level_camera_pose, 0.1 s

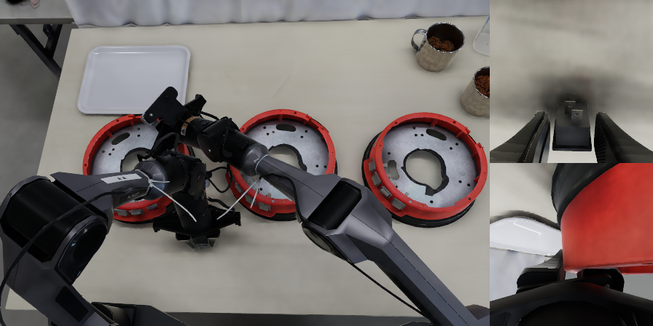R -234 787 431, -66 58 49, -60 0 -80, 13. L -139 832 182, 1 96 -30, 100 1 6, 32. Camera 853, -6 92 39, 100 7 0
R442697358434558549440500420013 L465708295501596470600501506032

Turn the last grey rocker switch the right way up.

R443699356436561546441500419006 L465708296501596470600501506033
